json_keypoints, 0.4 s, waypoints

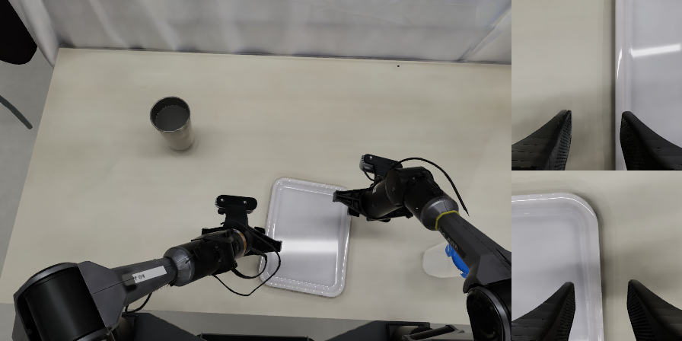R 268 -210 74, 3 12 -99, -17 -98 -12, 38. L 210 34 66, 31 -22 -93, -17 -97 17, 36. Camera 52 18 912, 34 1 -94, 3 -100 0
{"right": {"points": [264.7, -224.2, 192.6, 272.9, -181.5, 77.1, 263.0, -237.8, 69.9]}, "left": {"points": [173.3, 60.4, 177.2, 205.7, 6.8, 71.1, 215.2, 61.5, 61.3]}}

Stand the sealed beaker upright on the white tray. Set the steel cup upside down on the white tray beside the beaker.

{"right": {"points": [294.0, -282.1, 246.9, 312.5, -245.6, 130.4, 304.1, -303.4, 125.7]}, "left": {"points": [208.6, 144.2, 174.1, 257.8, 76.7, 83.4, 272.8, 130.3, 69.7]}}
